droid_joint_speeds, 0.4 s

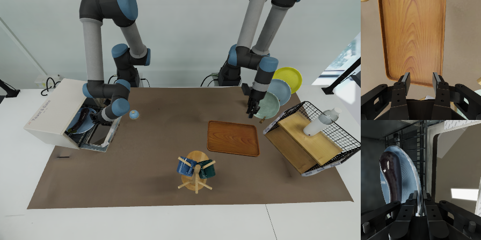R joints -184 -66 114 -129 -137 191, 504 -496 101, -16 -72 -67, 13 66 -74, 7. L joints -201 -90 129 -147 -86 79, 501 380 157, 32 -5 -95, -93 15 -32, 38. Camera 1036 -45 901, -56 3 -83, 4 100 2

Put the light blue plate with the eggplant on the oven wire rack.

[0.00, 0.00, 0.00, 0.00, 0.00, 0.00, 1.00, 0.00, 0.00, 0.00, 0.00, 0.00, 0.00, 0.56]
